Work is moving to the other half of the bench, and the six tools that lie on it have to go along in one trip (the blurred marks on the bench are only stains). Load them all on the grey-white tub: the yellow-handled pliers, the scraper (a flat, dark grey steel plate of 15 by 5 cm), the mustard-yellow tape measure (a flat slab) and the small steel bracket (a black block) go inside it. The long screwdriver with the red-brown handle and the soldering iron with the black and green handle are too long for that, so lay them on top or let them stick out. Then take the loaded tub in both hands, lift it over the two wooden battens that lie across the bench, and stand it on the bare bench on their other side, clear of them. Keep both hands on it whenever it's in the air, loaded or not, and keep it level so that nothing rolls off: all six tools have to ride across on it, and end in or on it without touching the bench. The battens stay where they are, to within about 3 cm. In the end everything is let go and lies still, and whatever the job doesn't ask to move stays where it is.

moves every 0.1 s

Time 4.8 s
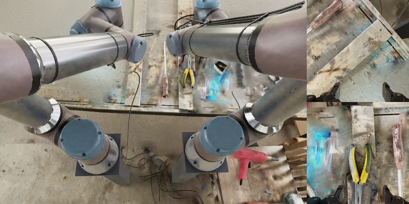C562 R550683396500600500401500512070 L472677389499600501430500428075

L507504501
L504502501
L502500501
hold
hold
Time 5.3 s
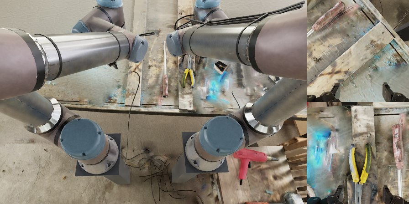C562 R550683396500600500401500512070 L473678389500600500431500428075

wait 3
R502516499
R503532499500501500500
R504548499
R505559498
R504556498
R503549498
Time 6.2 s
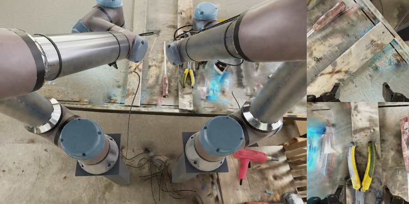C562 R551696396500600500401500513070 L473677389500600500431500428075

R502535498
R502522499
R501513499500501500460
R501507499500501500460
R501503499500501500460
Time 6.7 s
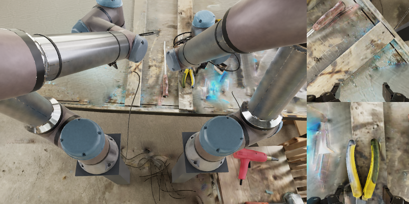C562 R552703396500600500401500513064 L473677389500600500431500428075

hold
R501501499500500500460
R500500500500500500460
R501486500500500500460
R501472501499501500460
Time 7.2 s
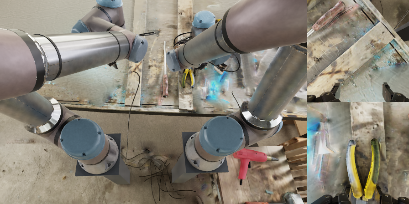C562 R552702395500600500401500514044 L473678389500600500431500428075

R509452509499507500490
R516435519500513500490
R533439536500526500490
R547447550501537500490
R559463562501546500490
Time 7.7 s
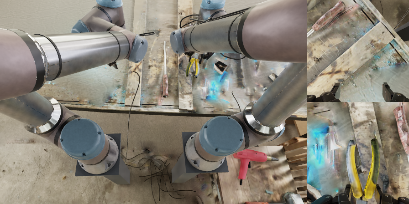C562 R559687403500600500405500532044 L473678389500600500431500428075

R568477570501553500490
R573488575500556500490
R575494577500558500490
R576497579500559500490
R577498579500559500490
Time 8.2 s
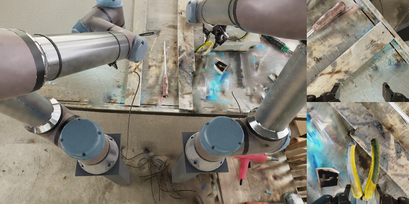C562 R580683424500600500438500579044 L473678389500600500431500428075

R576499578500558500490
R575499576500557500490
R564499565500548500490
R553499554500540500490
R536499536500527500490
